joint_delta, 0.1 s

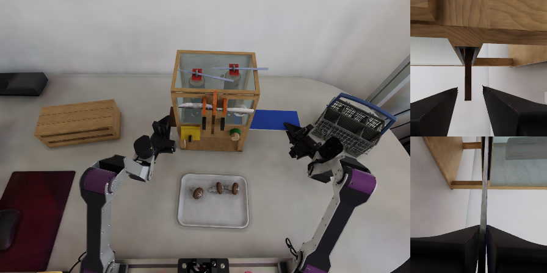R joints -21 134 59 78 -57 -87, 502 -337 120, 82 57 0, 0 -1 100, 6. L joints -14 132 56 76 7 89, 530 137 118, 94 -34 0, 0 0 -100, 37. Camera 5 1 848, 52 -1 -85, -1 -100 1

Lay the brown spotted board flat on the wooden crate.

R509496492506506497494 L502497500488498502501
